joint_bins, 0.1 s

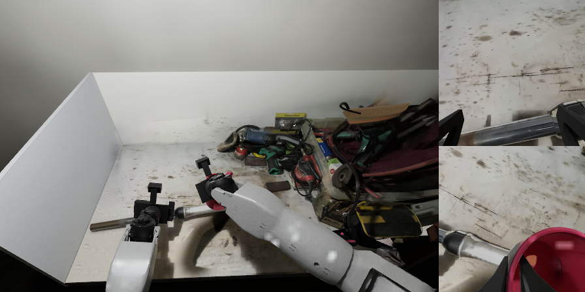R joints -34 -18 59 89 -66 -48 -41, 625 99 176, 58 27 -77, 46 -88 3, 11. L joints -6 8 0 -98 1 41 0, 596 285 108, 79 7 -61, -1 -99 -13, 89. Torso joints -204. Base. Camera 156 62 836, 72 -1 -69, 0 -100 1

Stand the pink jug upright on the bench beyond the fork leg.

128 128 128 128 128 128 128 0 128 128 128 128 128 128 128 253 128 131 130 128
